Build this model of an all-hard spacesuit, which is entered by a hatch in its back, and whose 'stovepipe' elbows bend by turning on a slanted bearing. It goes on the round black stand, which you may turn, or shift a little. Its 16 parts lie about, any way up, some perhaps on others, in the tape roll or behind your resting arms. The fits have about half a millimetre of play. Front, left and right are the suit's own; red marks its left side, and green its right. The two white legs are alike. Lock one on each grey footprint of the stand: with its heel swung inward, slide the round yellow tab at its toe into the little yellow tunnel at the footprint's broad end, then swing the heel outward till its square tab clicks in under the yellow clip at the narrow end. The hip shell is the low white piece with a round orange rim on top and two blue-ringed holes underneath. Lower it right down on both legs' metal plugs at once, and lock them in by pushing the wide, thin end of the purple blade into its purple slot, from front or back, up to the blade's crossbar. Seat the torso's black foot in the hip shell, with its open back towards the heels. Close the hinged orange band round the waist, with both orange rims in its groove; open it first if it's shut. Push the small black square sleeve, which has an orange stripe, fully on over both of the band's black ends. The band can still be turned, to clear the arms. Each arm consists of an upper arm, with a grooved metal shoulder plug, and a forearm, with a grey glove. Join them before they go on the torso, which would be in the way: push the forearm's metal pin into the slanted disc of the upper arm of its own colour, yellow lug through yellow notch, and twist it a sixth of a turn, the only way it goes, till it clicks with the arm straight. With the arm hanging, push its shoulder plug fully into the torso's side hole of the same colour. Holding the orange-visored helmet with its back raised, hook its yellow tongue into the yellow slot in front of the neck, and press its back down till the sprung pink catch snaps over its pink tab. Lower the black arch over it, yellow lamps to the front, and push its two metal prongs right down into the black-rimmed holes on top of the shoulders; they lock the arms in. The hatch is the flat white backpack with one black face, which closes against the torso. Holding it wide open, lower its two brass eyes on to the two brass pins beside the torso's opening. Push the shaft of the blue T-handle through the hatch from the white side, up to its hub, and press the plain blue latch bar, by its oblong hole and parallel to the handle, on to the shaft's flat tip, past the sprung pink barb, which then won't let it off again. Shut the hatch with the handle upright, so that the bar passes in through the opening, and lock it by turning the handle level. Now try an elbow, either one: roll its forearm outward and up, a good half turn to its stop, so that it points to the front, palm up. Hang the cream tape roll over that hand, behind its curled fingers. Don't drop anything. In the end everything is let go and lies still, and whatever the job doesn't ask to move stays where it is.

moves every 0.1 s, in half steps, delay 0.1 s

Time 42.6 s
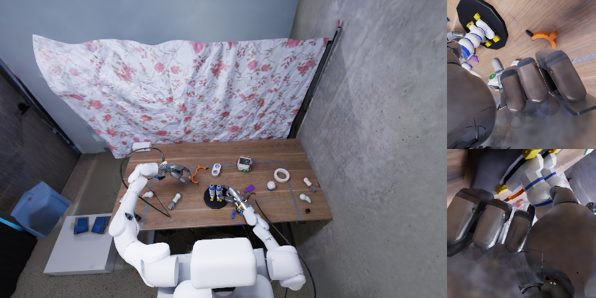C550 R493803408410540518482503402030e576768288 L441774414544576452518545588047e389725322

R510504505
R510504505
R510504505
R508504505
R508504505
R508504505
R506504506
R503504508500504498490
R501504510
R499504510
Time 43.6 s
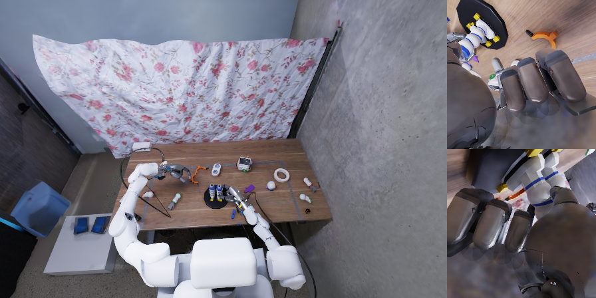C550 R494803409411541519480504402030e577767289 L441774414544576452518545588047e389725322

R504504506500496498490
R506504502500488498490
R510504503500482500490
R510504503500482500490
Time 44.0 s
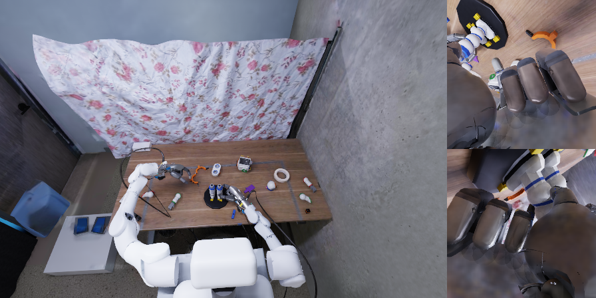C550 R495803409409540511489504401030e578767293 L441774414544576452518545588047e389725322

R506506504500490498490
R502504504
R502504504
R502504502
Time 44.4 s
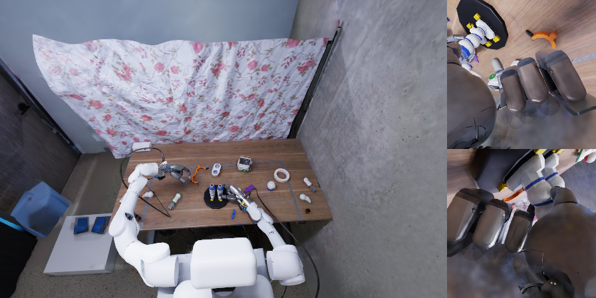C550 R495803409409541509493505400030e579765297 L441774414544576452518545588047e389725322

R502504502
R502504502
R502504502
R502504502
R504504502498494498490
R506504502498490498490
R506504502500488498490
R506504502500486500490
R506504502500486500490
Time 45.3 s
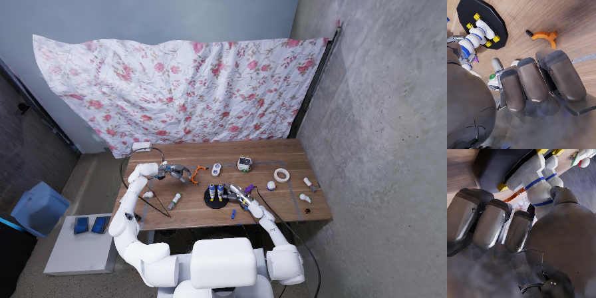C550 R496803409409541501501504400030e580764302 L441774414544576452518545588047e389725322

R506504502502486498490
R504504502500492498490
R502504500
R500504498
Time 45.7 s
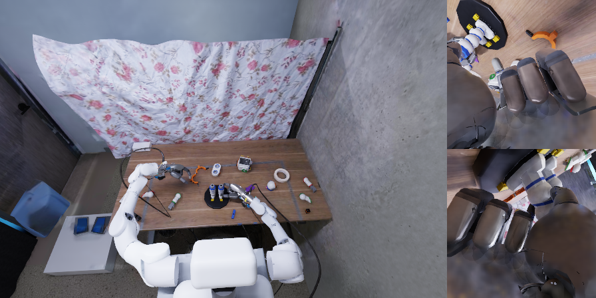C550 R497803409409541496507505400030e580763307 L441774414544576452518545588047e389725322

R500504498
R500504498
R500504498
R500504498
R500504498
R502504500500500500514
R502502502500500500507
R504504500500500500519
R502506496498500500515
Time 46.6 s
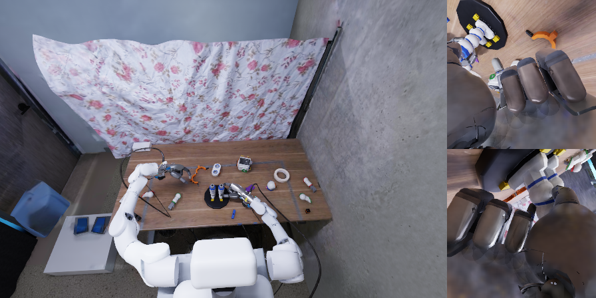C550 R498803410409541497506506400040e580762308 L441774414544576452518545588047e389725322

R500506494498498500507
R496506494
R494504494
R492502493
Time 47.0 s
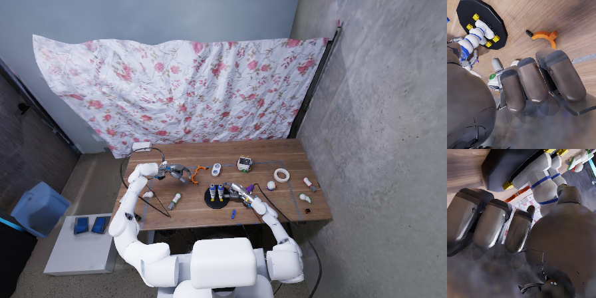C550 R499803411409541497506505400046e580762308 L441774414544576452518545588047e389725322

R491504491
R491502491
R492502493
R496500496
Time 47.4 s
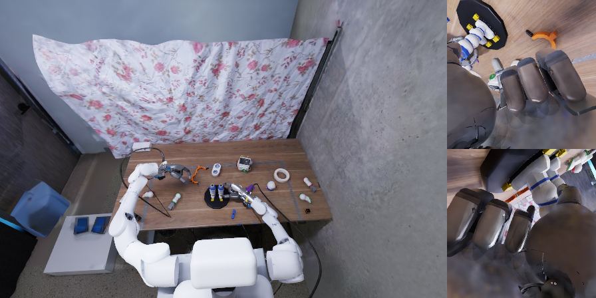C550 R498804410409541496507505400046e580762308 L441774414544576452518545588047e389725322

R496502498
R498500498
hold
hold
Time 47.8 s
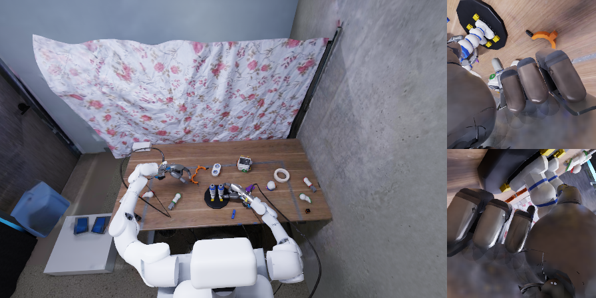C550 R497804410409541496507505400046e581762308 L441774414544576452518545588047e389725322

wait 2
R522478501500498498500
R544454505
R555438518505488490500
R553438520507478482500
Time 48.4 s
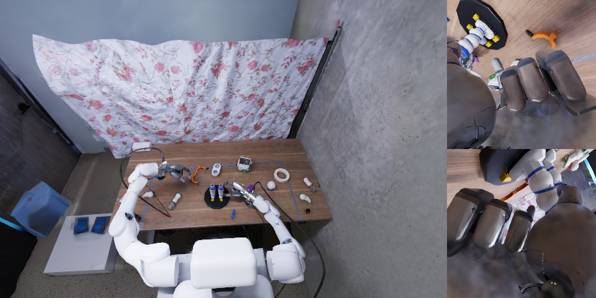C550 R504798409410544491512503401046e585760309 L441774414544576452518545588047e389725322

R534446534514474477500
R513458539520474475500
R497474540522476475500
R491480540522478475500
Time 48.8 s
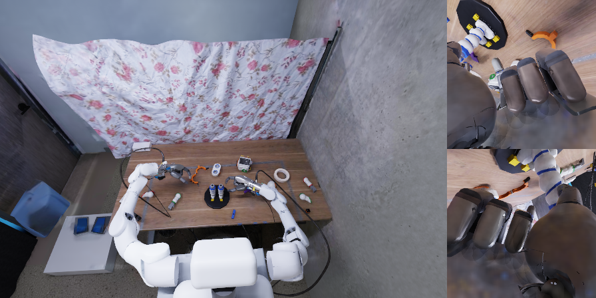C550 R508791415422560481531511406046e588752321 L441774414544576452518545588047e389725322

R483482539524480478500
R477482539526482478500
R475482538526484478500
R473482538528486478500
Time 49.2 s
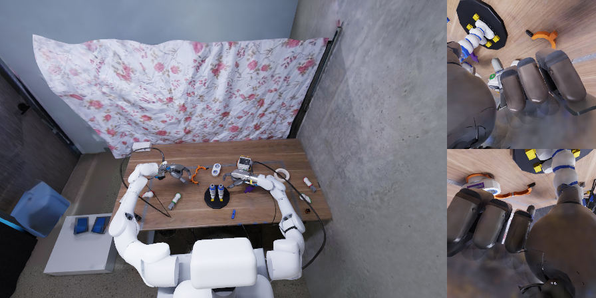C550 R504790422439577484547520414046e584744335 L441774414544576452518545588047e389725322

R471484536530488478507
R472486534530488478507
R470486532530488478508
R470486532530488478506
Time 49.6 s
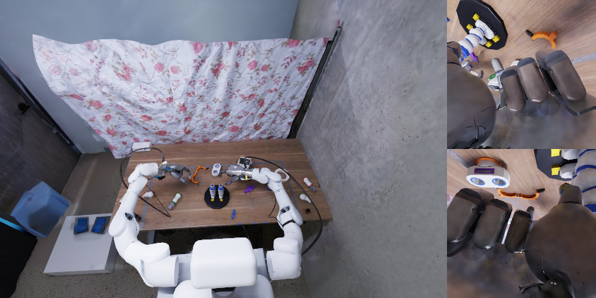C550 R500790428453588495557526422054e582740340 L441774414544576452518545588047e389725322

R470486530530490478508
R472488530530490478506
R472490528530490478507
R474490526528490476506
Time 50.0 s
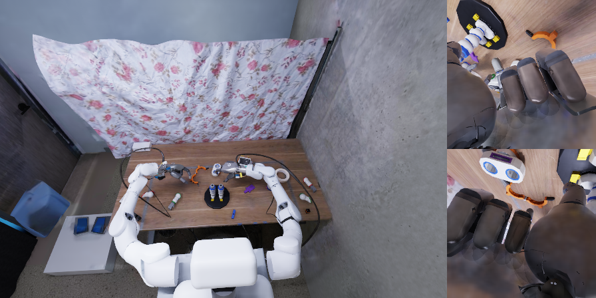C550 R496790434469594511567530432063e580737343 L441774414544576452518545588047e389725322

R476490524528490476507
R478492525528488476505
R478494523528488476505
R480494523528490476500
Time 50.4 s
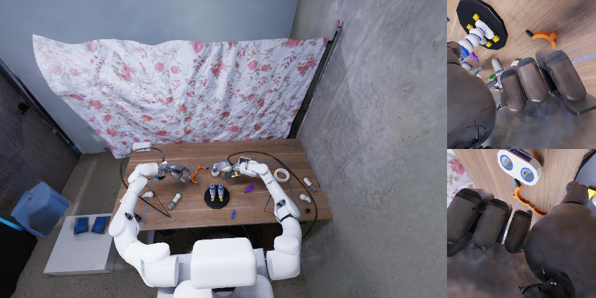C550 R493790440487594531578529444070e578735346 L441774414544576452518545588047e389725322

R479496521528488476500
R479500519526486474500
R479502517524486474500
R479502517524486474500
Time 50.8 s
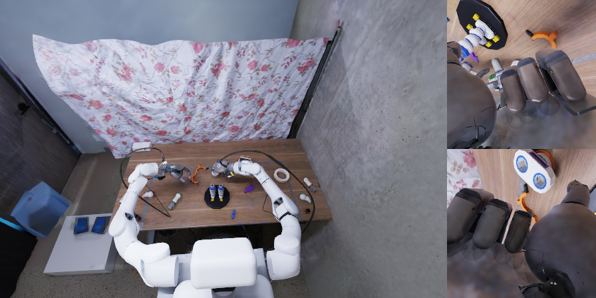C550 R491791444501589545586522455071e576733348 L441774414544576452518545588047e389725322

R477506516524486474500
R475508516524484474500
R475516518522482473500
R476520522520482473500
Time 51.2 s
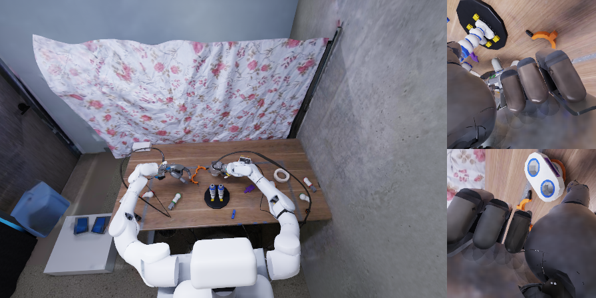C550 R488794448512579560594511467071e572731350 L441774414544576452518545588047e389725322

R485514513511488485500
R489512511505494492500
R497516518505496492500
R495518516504496494500
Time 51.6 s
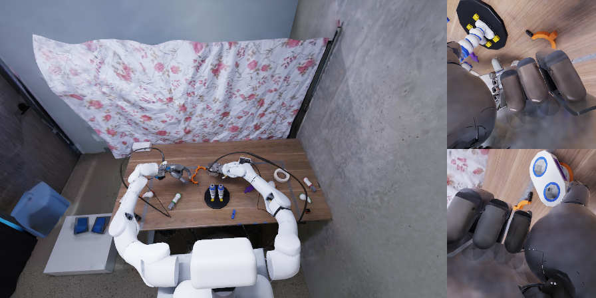C550 R486798451515574566596504474071e567729353 L441774414544576452518545588047e389725322

R495514512504496496500
R497512512502498496500
R497510510502498496500
R497508512502498496500
